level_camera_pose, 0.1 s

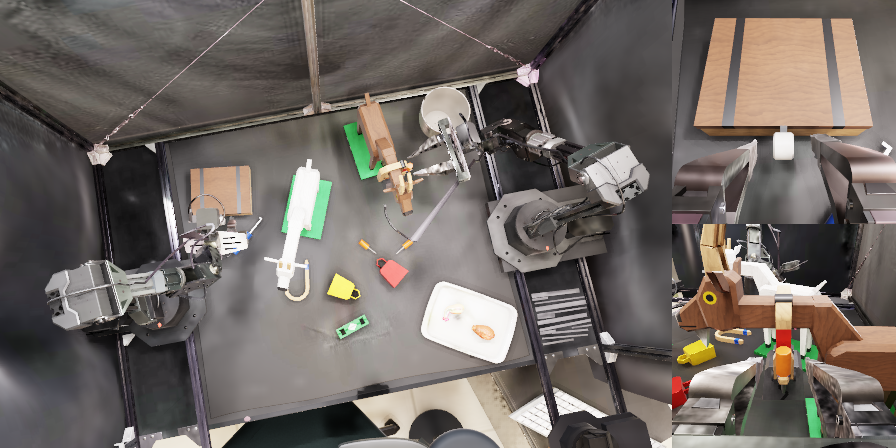R 193 1168 323, -94 17 -30, -31 0 95, 35. L -284 1310 209, -4 76 65, 100 -1 6, 42. Camera 1346, 1 99 15, 100 -1 0
R548792331406517470469500595035 L429828302496576565600499506042

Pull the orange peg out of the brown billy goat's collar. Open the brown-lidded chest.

R547793330406518469469500595035 L429828303496576565600500505042
